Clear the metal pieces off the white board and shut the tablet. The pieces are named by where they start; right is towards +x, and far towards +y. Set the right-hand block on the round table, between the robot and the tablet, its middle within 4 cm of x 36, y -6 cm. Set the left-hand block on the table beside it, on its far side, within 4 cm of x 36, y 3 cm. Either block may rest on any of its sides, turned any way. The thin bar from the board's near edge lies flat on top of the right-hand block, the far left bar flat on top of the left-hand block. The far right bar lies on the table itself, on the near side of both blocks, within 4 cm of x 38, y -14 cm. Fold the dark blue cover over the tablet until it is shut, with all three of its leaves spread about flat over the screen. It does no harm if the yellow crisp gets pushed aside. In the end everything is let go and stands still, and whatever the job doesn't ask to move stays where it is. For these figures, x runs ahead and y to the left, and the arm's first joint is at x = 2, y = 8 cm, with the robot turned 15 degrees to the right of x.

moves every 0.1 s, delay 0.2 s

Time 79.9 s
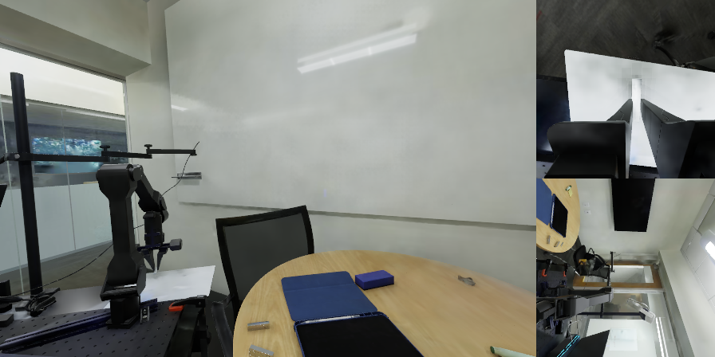C504 R394592441500600500597500526008

R544463485500521500493
R543463483501521500493
R525478488501513500493
R508493496500504500493
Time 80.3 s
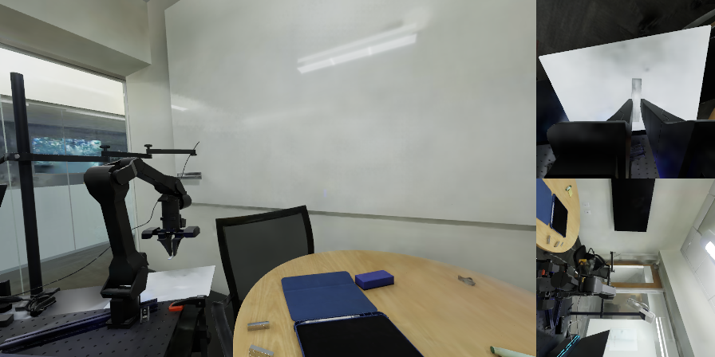C504 R412577437500600499600500496008

hold
hold
R503500501501501500493
R509501503501505500493
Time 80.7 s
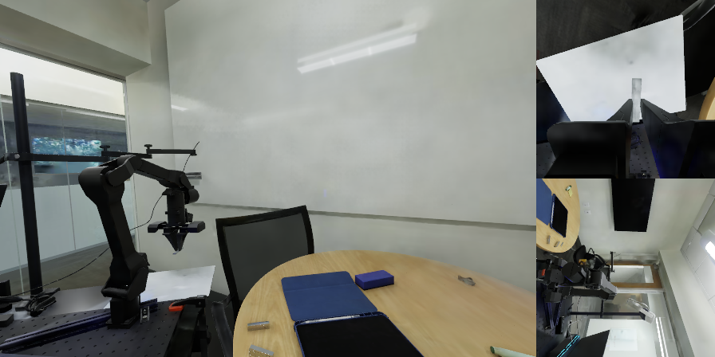C504 R416573435500600500599500489008

R519504504500510500493
R529506504500515500493
R539509502500519500493
R548510499500522500493
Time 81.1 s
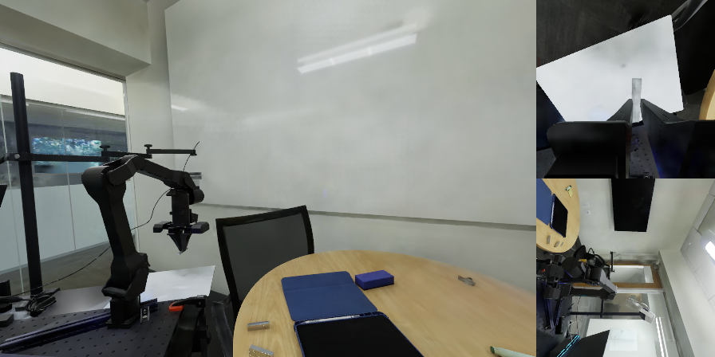C504 R421574436500600500598500480008

R555513495500525500493
R559515487500528500493
R563517479500529500493
R564518470500530500493
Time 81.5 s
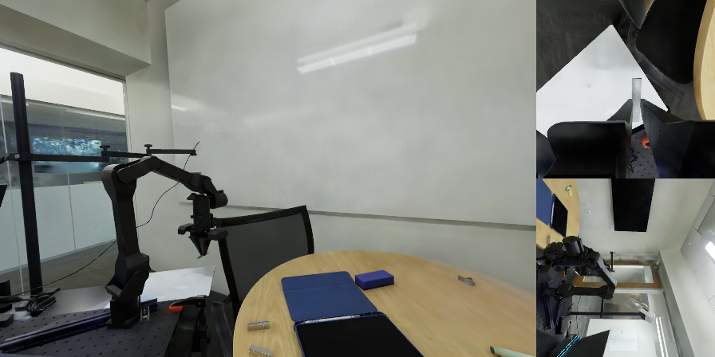C504 R441579436500600500587500450008

R562520462500530500493
R558521454500530500493
R552522448500528500493
R544521445500527500493
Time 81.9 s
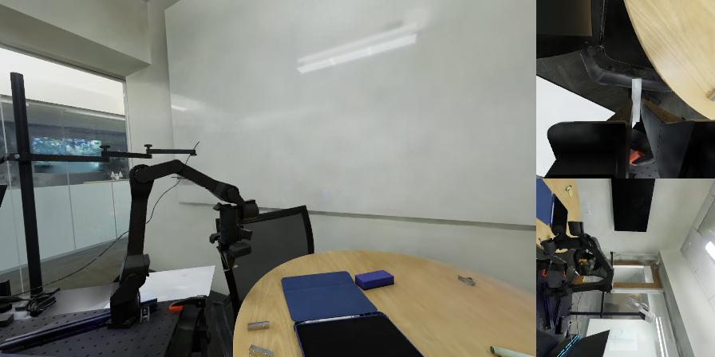C504 R467587423499600499558500419008

R536520447500524500493
R528517451500521500493
R520515458500517500493
R514511467500513500493
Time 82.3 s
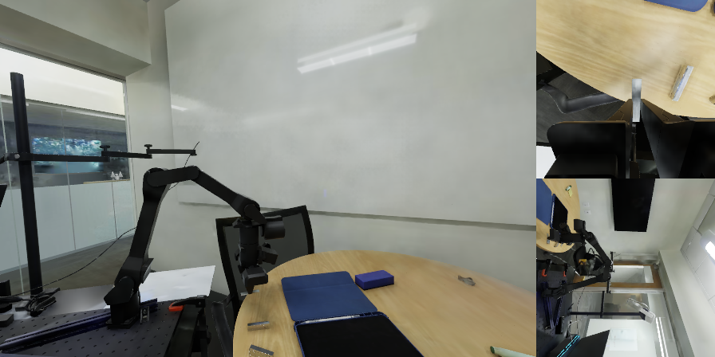C504 R484595402499600500526500403008

R507507481500507500493
R503503492
hold
hold
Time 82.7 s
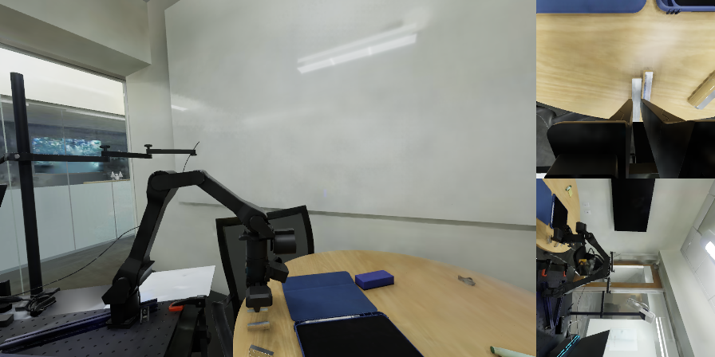C504 R490599391499600500511500401008

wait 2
R501503496
R501507491
R501509488
R501509490
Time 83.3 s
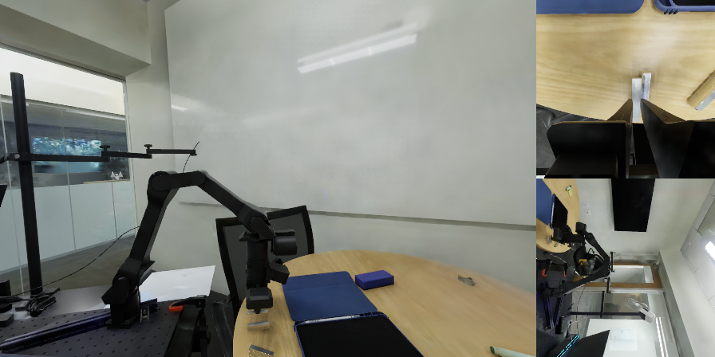C504 R490600390499600500510500401008

R500507495
R500506498
R500505500
R500504500
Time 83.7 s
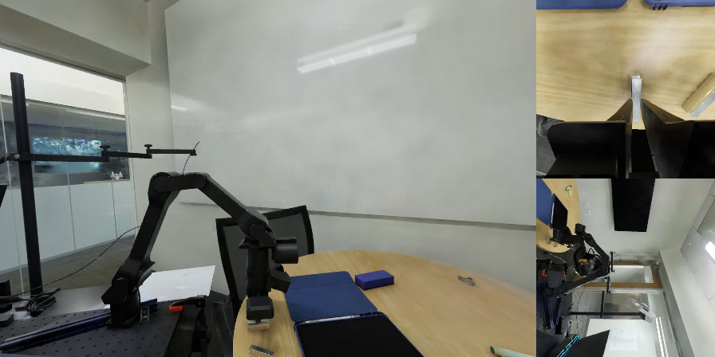C504 R490603387499600500510500401008

R499502500500500500518
R499501500500500500518
R500500500500500500516
hold
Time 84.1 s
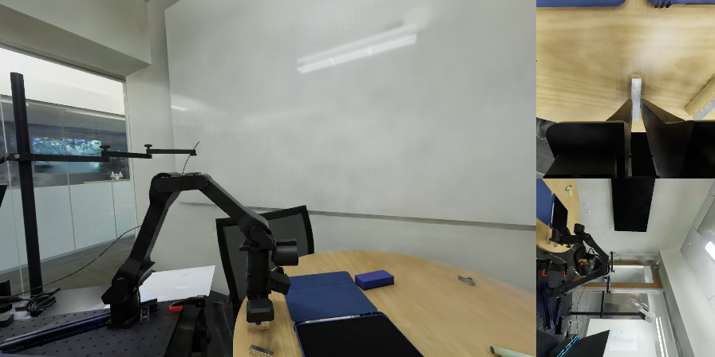C504 R490605387499600500510500401018

hold
hold
hold
hold
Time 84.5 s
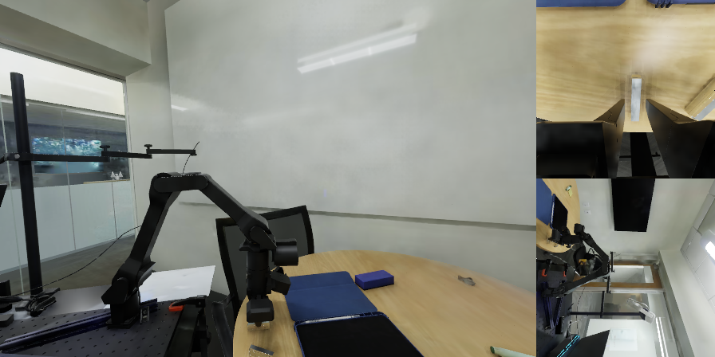C504 R490605387499600500510500401024

R500493500
R500486500
R515475511493499496517
R530467521485498493517
R523477516488499495506
R507493505496500499500
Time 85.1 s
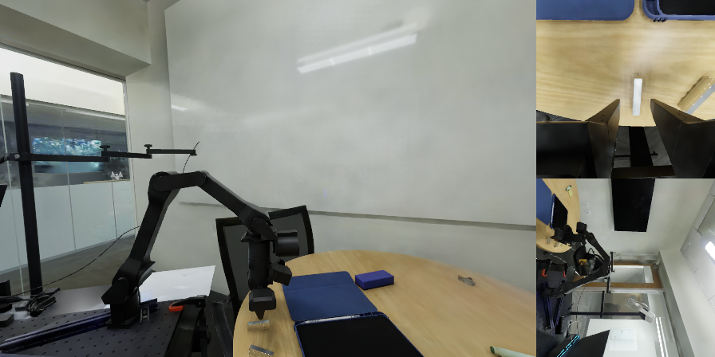C504 R494598390502600494512494401039

R498502499
hold
hold
hold
